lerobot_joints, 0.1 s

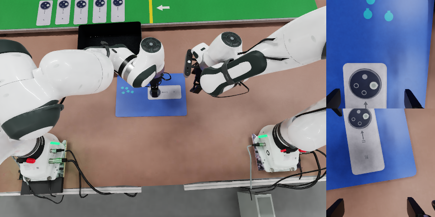R joints 30 4 23 -155 28 169 -54, 271 -164 83, 2 24 -97, 99 -15 -1, 90. L joints -94 32 31 -119 -27 146 -134, 275 15 38, 0 0 -100, 100 -1 0, 90. Camera -158 -8 1029, 31 -1 -95, -4 -100 0
{"right_j1.pos": 30.2, "right_j2.pos": 3.6, "right_j3.pos": 22.9, "right_j4.pos": -154.7, "right_j5.pos": 28.1, "right_j6.pos": 168.5, "right_j7.pos": -54.3, "right_grip.pos": 100, "left_j1.pos": -94.0, "left_j2.pos": 31.9, "left_j3.pos": 30.7, "left_j4.pos": -119.3, "left_j5.pos": -26.8, "left_j6.pos": 145.6, "left_j7.pos": -133.8, "left_grip.pos": 100}

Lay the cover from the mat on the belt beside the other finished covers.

{"right_j1.pos": 29.2, "right_j2.pos": -5.6, "right_j3.pos": 20.2, "right_j4.pos": -158.3, "right_j5.pos": 23.5, "right_j6.pos": 162.5, "right_j7.pos": -46.6, "right_grip.pos": 100, "left_j1.pos": -94.5, "left_j2.pos": 34.9, "left_j3.pos": 30.8, "left_j4.pos": -114.8, "left_j5.pos": -25.4, "left_j6.pos": 142.1, "left_j7.pos": -136.9, "left_grip.pos": 100}
